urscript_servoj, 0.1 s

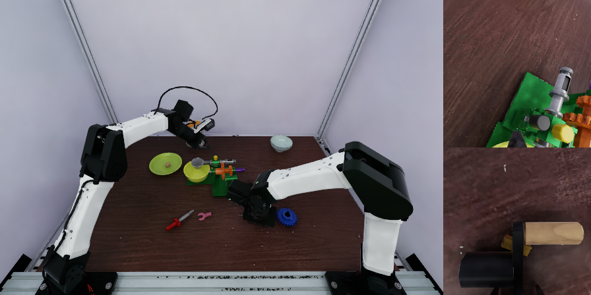R joints 62 110 66 -46 17 78, 203 -136 15, 24 -14 -96, -31 -95 6, 26. L joints -27 136 124 -45 33 16, 477 58 137, 16 -69 -71, -82 -49 29, 0. Camera -171 6 665, 77 -1 -63, 0 -100 1
servoj([1.0757, 1.9200, 1.1556, -0.7954, 0.2910, 1.3647]) # right
rq_move(185) # right
servoj([-0.4747, 2.3789, 2.1658, -0.7868, 0.5764, 0.2848]) # left
rq_move(255) # left

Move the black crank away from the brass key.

servoj([1.0726, 1.9184, 1.1529, -0.7891, 0.2926, 1.3555]) # right
servoj([-0.4795, 2.3778, 2.1622, -0.7840, 0.5749, 0.2826]) # left
